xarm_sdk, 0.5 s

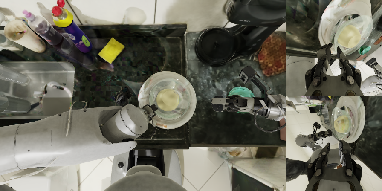R 362 -242 322, 16 90 -41, -8 -40 -91, 29. L 332 -15 265, 23 -29 -93, 58 -73 37, 13. Camera 294 0 857, 17 3 -99, 1 -100 -3
right.set_servo_cartesian([362.1, -242.3, 321.7, -114.0, 0.4, -10.0])
right.set_gripper_position(204)
left.set_servo_cartesian([331.8, -15.0, 265.2, 158.6, 0.0, 38.4])
left.set_gripper_position(89)

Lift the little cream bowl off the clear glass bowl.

right.set_servo_cartesian([362.3, -242.3, 321.9, -114.0, 0.4, -10.0])
left.set_servo_cartesian([327.0, 84.9, 339.1, 158.6, -0.1, 38.4])
left.set_gripper_position(172)
